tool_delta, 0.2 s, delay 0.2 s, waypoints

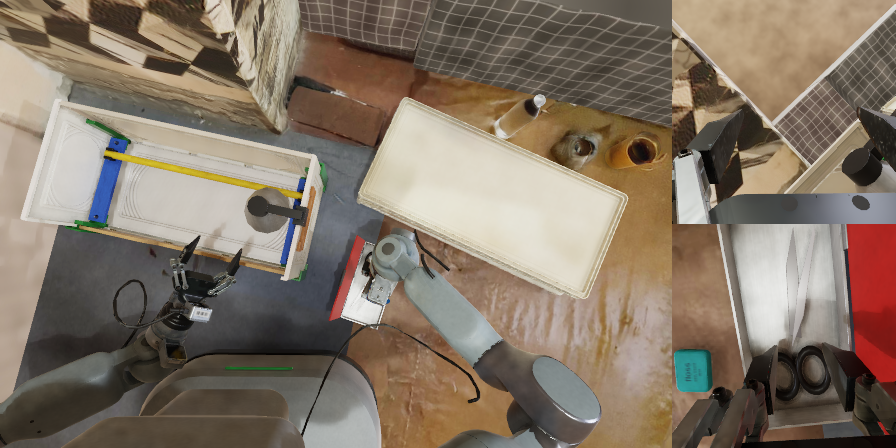R 89 1062 -58, -7 98 -18, -92 0 39, 37. L -235 722 24, 55 -27 79, 70 67 -26, 89. Camera 1137, -2 100 9, 100 2 0

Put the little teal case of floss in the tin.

R494486499500500501533 L501500500500500500499
